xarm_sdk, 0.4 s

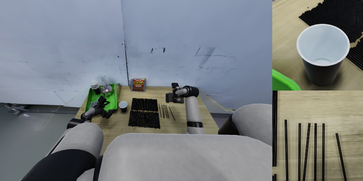R 489 -211 158, 46 -2 -89, -4 -100 0, 75. L 430 250 144, 62 -65 -44, -72 -69 0, 89. Base. Camera 65 61 699, 69 1 -72, 2 -100 0
right.set_servo_cartesian([488.9, -211.0, 158.1, -180.0, -27.2, -2.2])
right.set_gripper_position(705)
left.set_servo_cartesian([429.8, 249.6, 143.7, -179.5, -64.2, -46.7])
left.set_gripper_position(845)
base.move(0.0, 0.0, 0.0)

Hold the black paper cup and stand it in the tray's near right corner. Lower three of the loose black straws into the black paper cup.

right.set_servo_cartesian([493.5, -194.0, 97.3, -179.6, -17.6, -4.0])
right.set_gripper_position(442)
left.set_servo_cartesian([433.5, 234.9, 126.9, -180.6, -62.6, -44.2])
base.move(-0.1, 0.0, 0.0)
